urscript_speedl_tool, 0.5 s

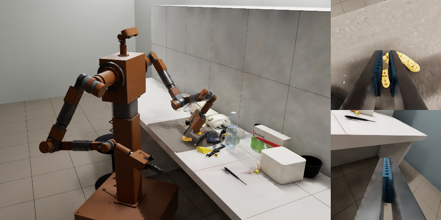R -29 804 1308, 87 37 -33, -24 -29 -93, 0. L 133 803 1750, -56 83 -2, -4 0 100, 8. Camera 849, 0 34 94, 100 0 0

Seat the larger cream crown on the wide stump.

speedl(in_tool([-0.002, -0.061, 0.000, 0.09, -0.01, 0.02]), a=5) # right
rq_move(255) # right
speedl(in_tool([-0.002, -0.002, -0.002, 0.00, 0.00, 0.02]), a=5) # left
rq_move(251) # left
